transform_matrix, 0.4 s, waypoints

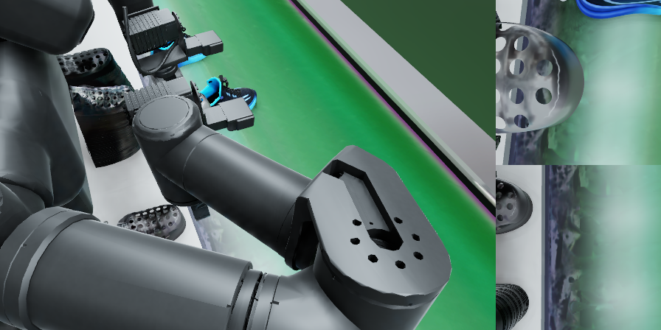R 194 -65 218, 4 0 -100, 0 -100 0, 108. L 232 172 192, 6 2 -100, 10 -99 -2, 87. Camera 153 -413 793, 23 54 -81, 92 -40 0
right matrix: 0.999 -0.001 0.044 0.194 -0.001 -1.000 0.002 -0.065 0.044 -0.002 -0.999 0.218; gripper: 0.108
left matrix: 0.993 0.099 0.060 0.232 0.098 -0.995 0.023 0.172 0.062 -0.017 -0.998 0.192; gripper: 0.087

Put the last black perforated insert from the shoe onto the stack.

right matrix: 0.988 -0.004 0.157 0.267 -0.004 -1.000 -0.001 -0.143 0.157 0.000 -0.988 0.217
left matrix: 0.997 0.011 -0.081 0.147 0.011 -1.000 0.000 0.044 -0.081 0.000 -0.997 0.143; gripper: 0.060
